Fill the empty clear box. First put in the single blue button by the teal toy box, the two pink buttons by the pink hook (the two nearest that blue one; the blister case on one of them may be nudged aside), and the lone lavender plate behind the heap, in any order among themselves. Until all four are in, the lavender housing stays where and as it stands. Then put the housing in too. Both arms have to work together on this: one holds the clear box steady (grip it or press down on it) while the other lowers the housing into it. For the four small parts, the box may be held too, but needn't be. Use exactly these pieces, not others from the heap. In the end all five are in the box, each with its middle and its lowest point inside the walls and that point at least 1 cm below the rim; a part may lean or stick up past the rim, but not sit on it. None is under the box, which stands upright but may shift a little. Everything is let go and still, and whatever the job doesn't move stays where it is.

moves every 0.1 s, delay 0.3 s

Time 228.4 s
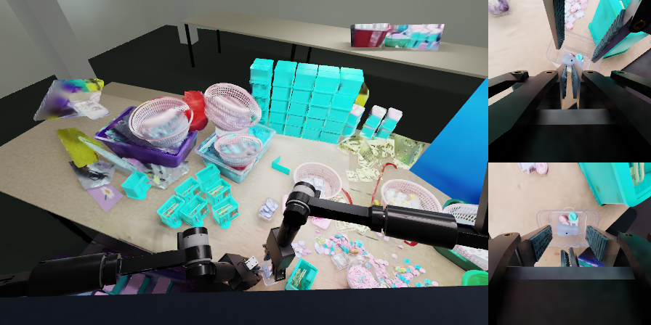C546 R529703312491599496527499404055 L519703309543586526558496419007 E500547

R504471503 L490480496500499500519
R502484502 L494490498500500500512
R501496501 L499497499
hold
hold
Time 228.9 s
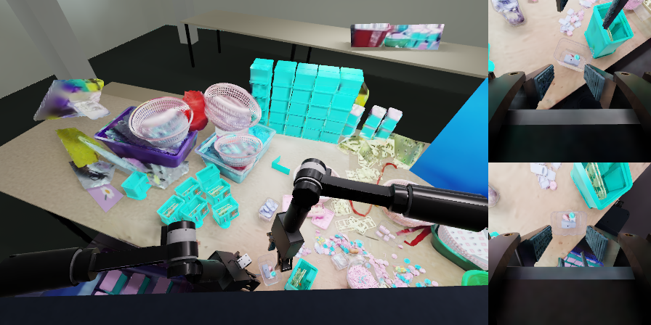C546 R531684313491599497527499404055 L513691306543586526559496419049 E500547

hold
hold
hold
hold
hold
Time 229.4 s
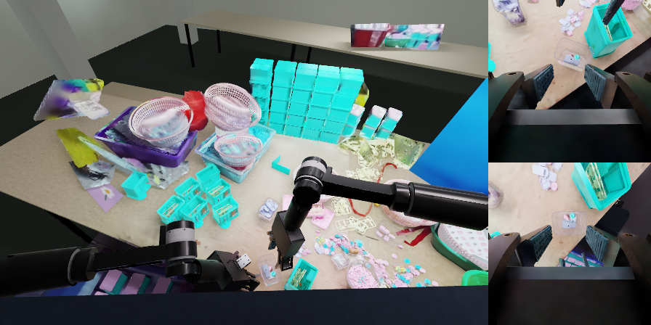C546 R531683313491600497527500404055 L513690306543586526559496419050 E500547

hold
hold
hold
hold
hold
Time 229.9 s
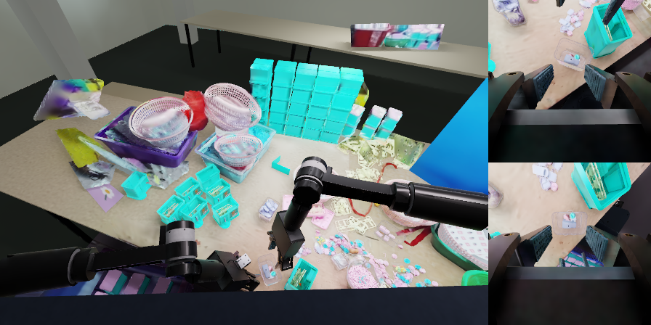C546 R531683313491600497527500404055 L513690306543586526559496419050 E500547

hold
hold
hold
hold
hold
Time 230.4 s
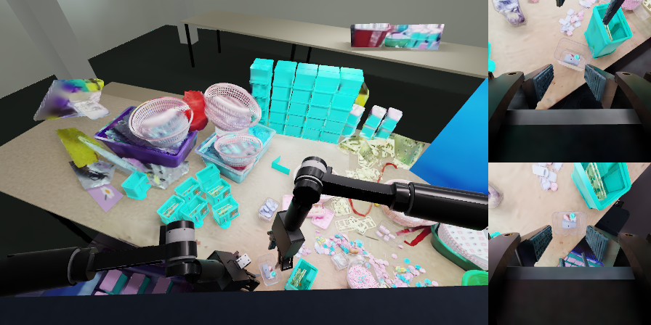C546 R531683313491600497527500404055 L513690306543586526559496419050 E500547

done
